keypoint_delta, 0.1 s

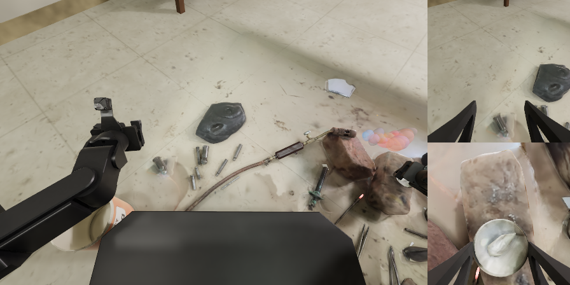R 680 655 216, 26 91 32, 75 1 -66, 64. L -240 437 302, -7 50 86, 100 -1 8, 58. Base. Camera 765, 0 87 49, 100 1 0

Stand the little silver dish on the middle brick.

R501507497506500495496499504 L500500500504500501495500500 B500500500
